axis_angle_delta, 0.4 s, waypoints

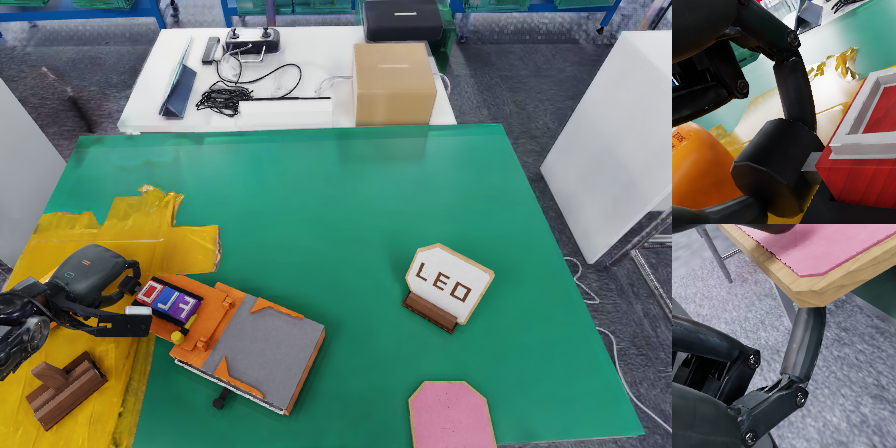R 201 -260 -1, 85 52 -9, -5 -10 -99, 31, tips 76 129 62, 55 132 144, 33 95 74, 11 104 76, -11 113 68. L 505 364 57, 29 -7 -95, -73 63 -27, 28, tips 47 -127 88, 4 -135 148, -10 -96 73, -31 -98 75, -50 -97 68. Camera 153 -23 734, 59 -2 -81, -2 -100 1

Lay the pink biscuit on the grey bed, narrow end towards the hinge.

right position: 0.9 0.6 0.5; rotation: 0.85 -0.53 -0.03 0.5; gripper: 1.9; thumb: -0.5 0.2 -0.4; index: -0.1 -0.6 -0.2; ring: 0.0 0.0 0.0
left position: 0.0 -0.1 -0.1; rotation: 0.48 0.84 0.27 0.2; gripper: 1.4; thumb: 0.0 0.0 0.0; index: 0.0 0.0 0.0; middle: 0.0 0.0 0.0; little: 0.0 0.0 0.0
